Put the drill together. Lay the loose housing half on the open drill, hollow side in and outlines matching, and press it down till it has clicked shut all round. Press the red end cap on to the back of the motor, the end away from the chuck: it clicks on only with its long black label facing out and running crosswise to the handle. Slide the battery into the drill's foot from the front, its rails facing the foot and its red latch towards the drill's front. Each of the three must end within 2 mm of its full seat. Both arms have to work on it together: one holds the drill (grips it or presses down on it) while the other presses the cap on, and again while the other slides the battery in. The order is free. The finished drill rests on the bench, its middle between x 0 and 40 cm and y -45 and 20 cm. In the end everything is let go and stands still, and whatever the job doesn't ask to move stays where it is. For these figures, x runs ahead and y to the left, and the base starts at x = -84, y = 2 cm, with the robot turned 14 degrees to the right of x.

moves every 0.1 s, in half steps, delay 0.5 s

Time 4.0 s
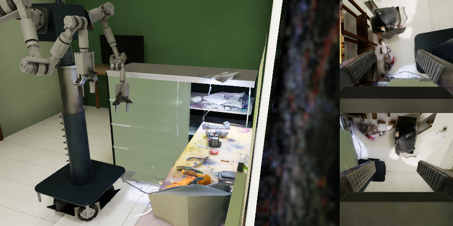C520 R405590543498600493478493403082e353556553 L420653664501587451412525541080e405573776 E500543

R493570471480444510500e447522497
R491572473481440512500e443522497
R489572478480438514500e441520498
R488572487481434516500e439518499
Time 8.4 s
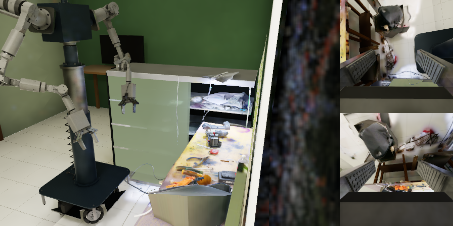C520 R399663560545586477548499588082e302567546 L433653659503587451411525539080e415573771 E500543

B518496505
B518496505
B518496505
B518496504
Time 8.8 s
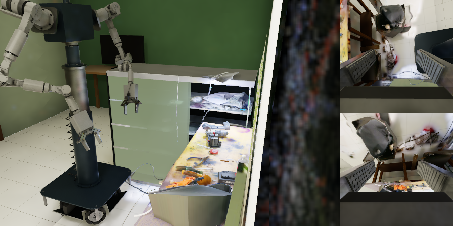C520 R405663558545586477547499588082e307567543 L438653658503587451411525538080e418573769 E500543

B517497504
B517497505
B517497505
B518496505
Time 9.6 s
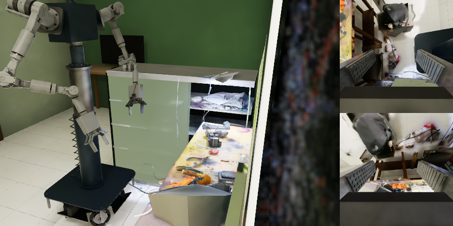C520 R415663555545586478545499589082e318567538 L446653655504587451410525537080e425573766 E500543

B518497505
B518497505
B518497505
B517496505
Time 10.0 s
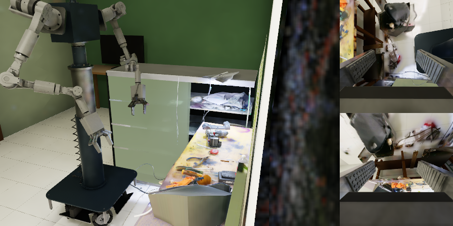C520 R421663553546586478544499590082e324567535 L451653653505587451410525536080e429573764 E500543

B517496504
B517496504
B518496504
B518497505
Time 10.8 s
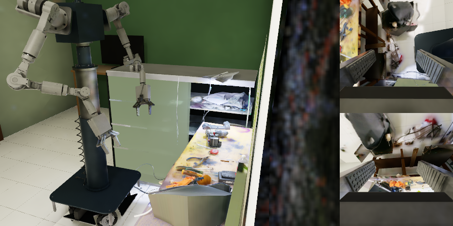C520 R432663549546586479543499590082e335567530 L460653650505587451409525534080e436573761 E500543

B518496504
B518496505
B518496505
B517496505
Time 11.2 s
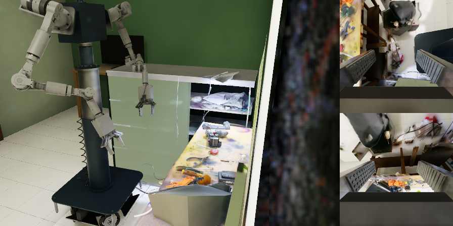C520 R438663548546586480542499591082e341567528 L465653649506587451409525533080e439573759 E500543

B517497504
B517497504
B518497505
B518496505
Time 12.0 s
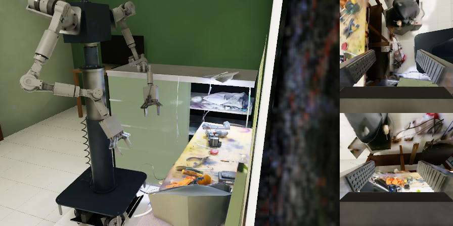C520 R448663545547586481540499592082e352567523 L474653646507587452408525532080e446573756 E500543

B518497505
B517497505
B517496504
B517496505
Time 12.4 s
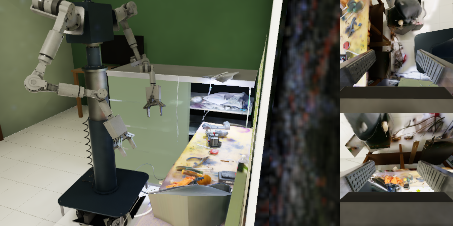C520 R454663543547586481539499592082e358567520 L479653645507587452408525531080e450573755 E500543

B518496505
B518496504
B518497505
B518497505
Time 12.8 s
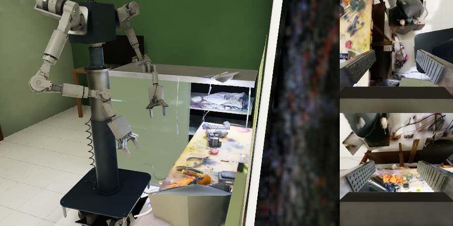C520 R460663542547586481538499592082e364567518 L483653644508587452408525530080e454573753 E500543

B517497504
B518496505
B518496505
B518496504
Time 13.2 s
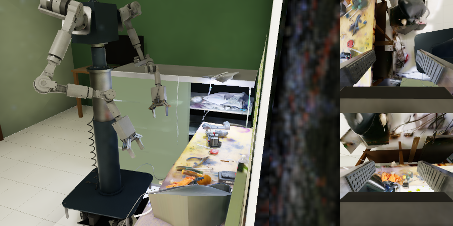C520 R465663541547586482537499593082e370567516 L488653643508587452408525529080e457573752 E500543

B518496504
B517497505
B517497505
B517497505
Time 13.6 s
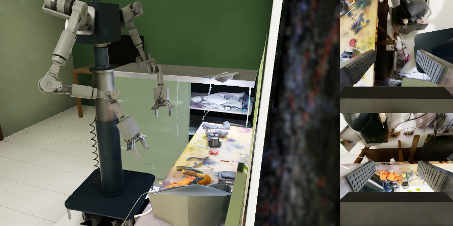C520 R471663540547586482537499593082e376567514 L492653642509587452407525528080e461573751 E500543

B518497504
B518497504
B518496505
B518496505
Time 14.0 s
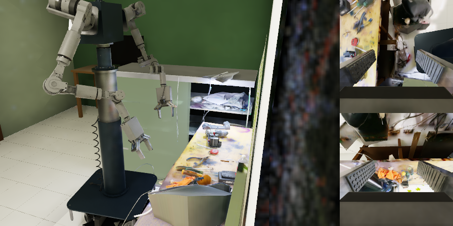C520 R476663538547586483536499593082e381567512 L497653641509587452407525527080e464573749 E500543

B518497505
B518497504
B517497504
B517497504
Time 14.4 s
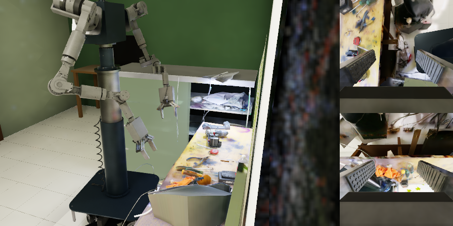C520 R482663537548586483535499594082e387567510 L502653640509587452407525526080e468573748 E500543

B517497505
B518497505
B518497505
B518497505
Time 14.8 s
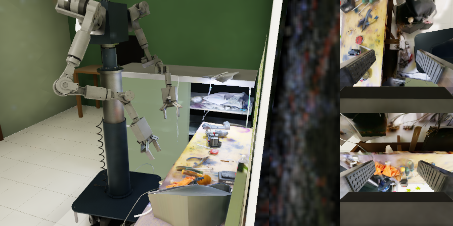C520 R488663536548586484534499594082e393567508 L506653639510587452406525525080e472573747 E500543

B518497504
B518497504
B518497505
B518497505
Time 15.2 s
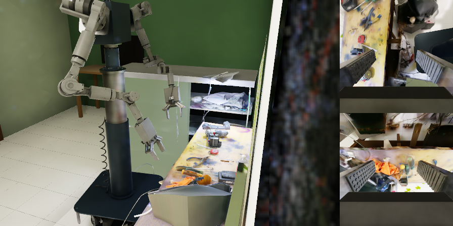C520 R493663535548586484533499594082e399567506 L511653638510587452406525525080e475573746 E500543

B518497505
B518498505
B518498505
B518498504
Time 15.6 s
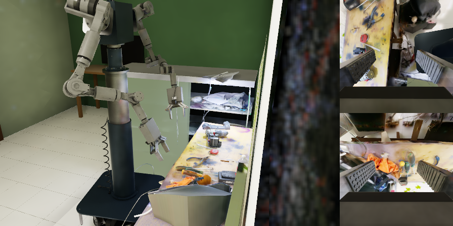C520 R499663534548586485532499595082e405567504 L516653637511587452406525524080e479573744 E500543

B518498504
B518498504
B518498505
B517498505
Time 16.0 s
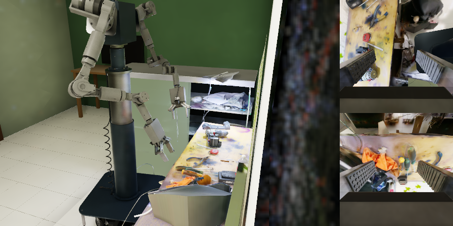C520 R505663533548586485531499595082e411567502 L520653636511587452406525523080e483573743 E500543

B517497505
B517497505
B518498504
B518498504
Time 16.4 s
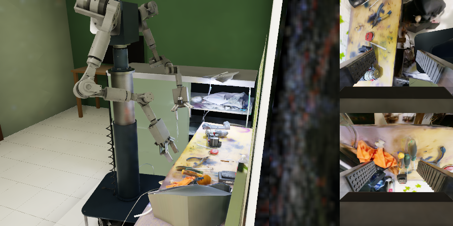C520 R510663532548586485530499595082e417567500 L525653636512587452406525522080e486573742 E500543

B518498505
B518498505
B518498505
B518498505
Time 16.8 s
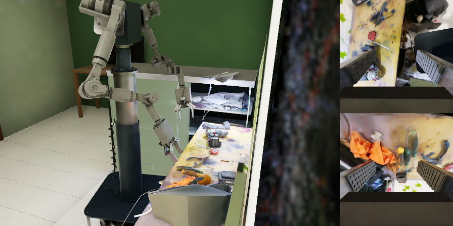C520 R516663531548586486530499596082e423567498 L530653635512587453405525521080e490573741 E500543

B518497504
B518497504
B518497504
B518498505
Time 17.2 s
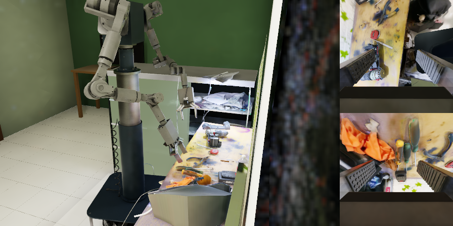C520 R522663530549586486529499596082e429567497 L534653634513587453405525520080e494573740 E500543

B518498505
B518498505
B518498505
B518498504
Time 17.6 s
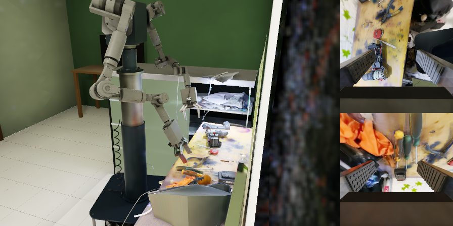C520 R527663530549586487528499596082e435567495 L539653634513587453405525519080e497573739 E500543

B518498504
B518498504
B518498505
B518498505
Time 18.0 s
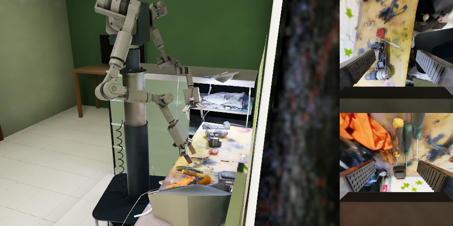C520 R533663529549586487527499596082e441567494 L544653633514587453405525518080e501573738 E500543

B518497505
B518497505
B518497504
B518498504
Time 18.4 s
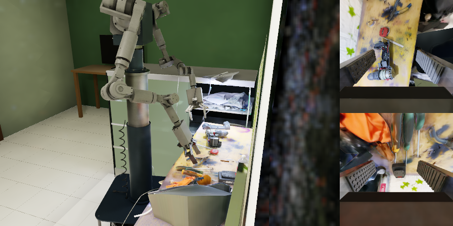C520 R539663528549586488526499597082e447567492 L549653633514587453405525518080e505573737 E500543

B518498504
B518498505
B518498505
B518498505
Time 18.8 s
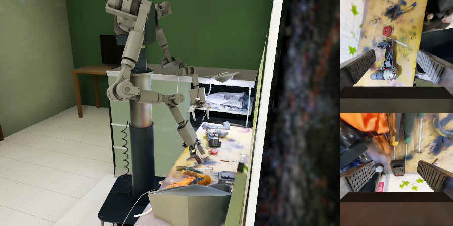C520 R544663528549586488525499597082e453567491 L553653632514587453405525517080e509573736 E500543

B518498505
B518498505
B518498504
B518498504
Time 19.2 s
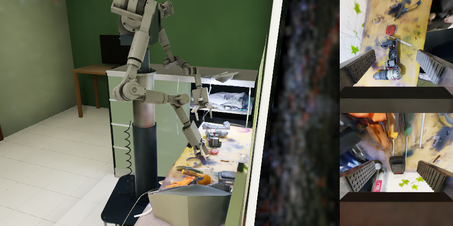C520 R550663527549586489524499597082e459567489 L558653632515587453404525516080e513573735 E500543

B518497504
B518497505
B518497505
B518498505
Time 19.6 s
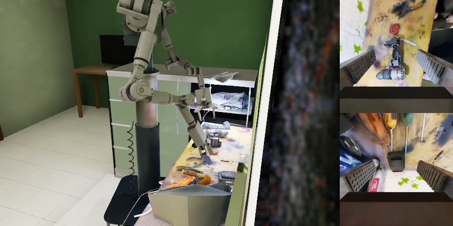C520 R556663527549586489523499597082e465567488 L563653631515587453404525515080e516573735 E500543

B518498505
B518498504
B513499503
B508499502
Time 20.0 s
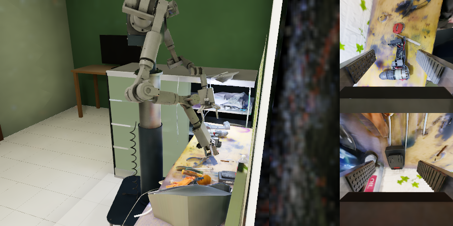C520 R562663526549586490522499597082e471567487 L568653631516587454404525514080e520573734 E500543

hold
hold
hold
hold
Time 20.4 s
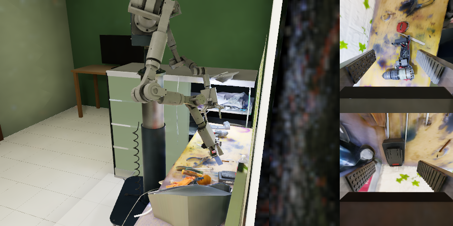C520 R567663526549586490521499598082e476567486 L572653631516587454404525513080e523573733 E500543

L500502502500498502500e500500500
L507506510500492504500e498500502
L513510517500482504500e496502502
L518514527503474508500e494502502
L523518538503468510500e492502503
L527520544501460510500e488502505
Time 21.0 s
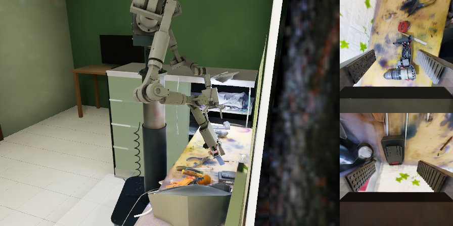C520 R568663526549586490521499598082e478567485 L573653631516587454404524513080e524573733 E500543

L526524552503454512500e488504505
L528526558503450514500e488504503
L529528564501448512500e486504503
L527528568501446510500e484504505
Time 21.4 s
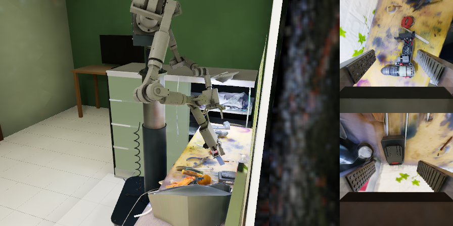C520 R568663526549586490521499598082e478567485 L577656637519589458402519495080e523574733 E500543

L523528572503444512500e486504505
L521526573501442510500e486502503
L519524573501444508500e484502505
L513526573501446508500e486502505
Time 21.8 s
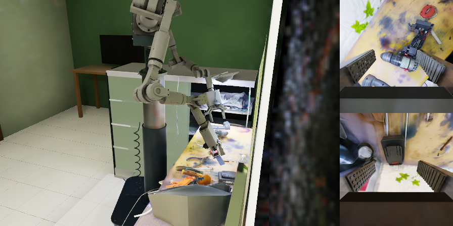C520 R568663526549586490521499598082e478567485 L583662649525591468410510459080e521574734 E500543

L511522567500448504500e486502505
L507520566500454504500e486502505
L504518558500460504500e488502503
L504514550500464502500e490502501
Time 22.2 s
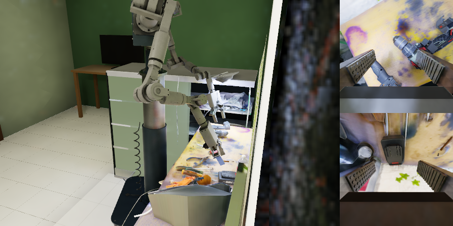C520 R568663526549586490521499598082e478567485 L588667665529594481436504424080e518575735 E500543

L501512540500470500500e490502503
L500510530500478500500e494502502
L499506518500488500500e498500500
L499502508e500500500
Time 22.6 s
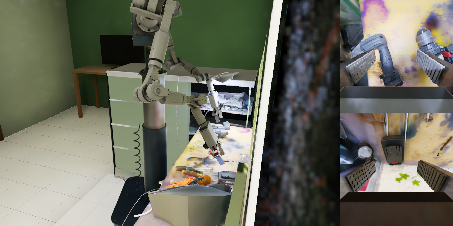C520 R568663526549586490521499598082e478567485 L591672679531595492467503406080e515575736 E500543

hold
hold
hold
hold
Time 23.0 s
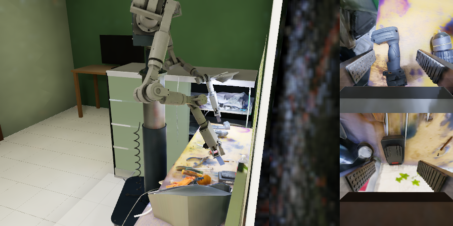C520 R568663526549586490521499598082e478567485 L591673685532595497483502401080e514575736 E500543

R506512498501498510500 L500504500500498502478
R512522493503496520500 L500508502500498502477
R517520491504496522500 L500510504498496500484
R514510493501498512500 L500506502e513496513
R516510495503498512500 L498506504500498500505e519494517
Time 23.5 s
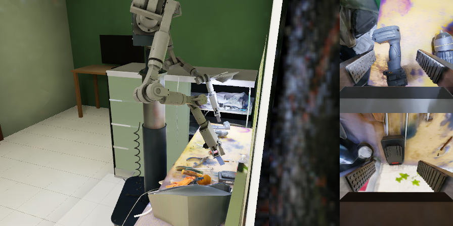C520 R568663526549586490521499598082e481567485 L591674686532595497484502401080e513575737 E500543

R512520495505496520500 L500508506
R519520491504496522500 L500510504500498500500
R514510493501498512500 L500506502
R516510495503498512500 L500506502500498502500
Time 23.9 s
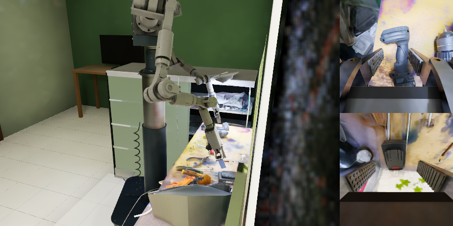C520 R571667524538592493519500598082e491565482 L590676687531595497487501401055e514575737 E500543

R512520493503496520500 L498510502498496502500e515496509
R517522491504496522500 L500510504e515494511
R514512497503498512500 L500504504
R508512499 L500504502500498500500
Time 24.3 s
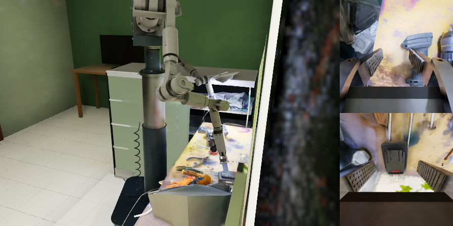C520 R573671523525597496516499599082e502563481 L590677688531595498488502401055e516575739 E500543

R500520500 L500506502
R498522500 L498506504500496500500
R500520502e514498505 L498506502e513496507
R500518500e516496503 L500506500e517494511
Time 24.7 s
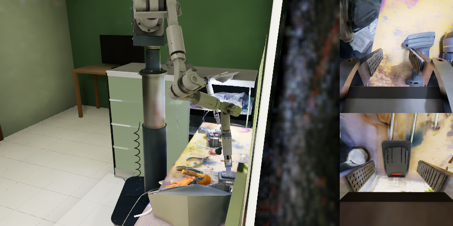C520 R575675522512599499513499599082e511562483 L590679688530595498490501400055e517574739 E500543

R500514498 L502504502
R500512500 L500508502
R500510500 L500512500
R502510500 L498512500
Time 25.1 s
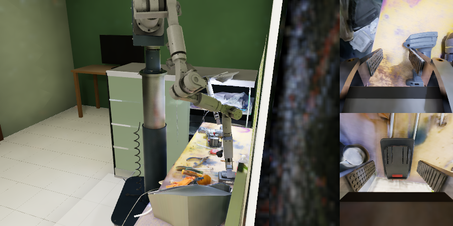C520 R574680523512599500514499599082e512562485 L589680688530595498493500400055e518574739 E500543

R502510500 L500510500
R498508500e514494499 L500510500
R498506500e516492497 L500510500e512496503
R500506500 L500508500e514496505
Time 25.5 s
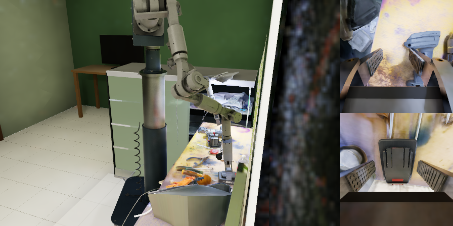C520 R574682522512599500514499599082e514562486 L590682689530595498493501400055e519574740 E500543

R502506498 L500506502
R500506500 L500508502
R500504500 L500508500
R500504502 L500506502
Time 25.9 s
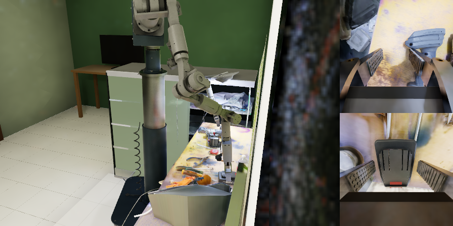C520 R573684523511599500513498599082e515562486 L590684688530595498493500400056e520573739 E500543

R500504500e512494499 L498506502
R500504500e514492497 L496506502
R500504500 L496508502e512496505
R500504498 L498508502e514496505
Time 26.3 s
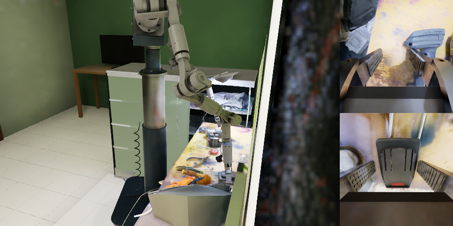C520 R574685522512599500514499599082e516562486 L592684688531595497493500400058e521573739 E500543

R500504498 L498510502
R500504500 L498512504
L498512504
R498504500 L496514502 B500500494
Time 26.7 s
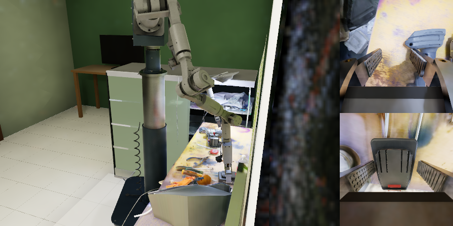C520 R575686524512599500512498599082e518561487 L592684688532595497494499400059e521573739 E500543

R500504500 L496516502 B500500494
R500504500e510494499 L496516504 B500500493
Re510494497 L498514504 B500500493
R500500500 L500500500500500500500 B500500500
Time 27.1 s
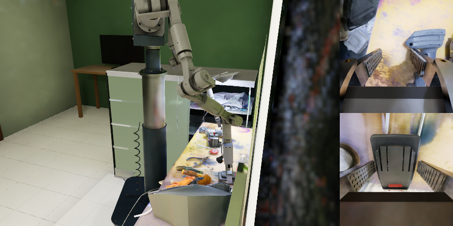C520 R575687524512599500512499599082e519561487 L592684688532595497494499400059e522572740 E500543

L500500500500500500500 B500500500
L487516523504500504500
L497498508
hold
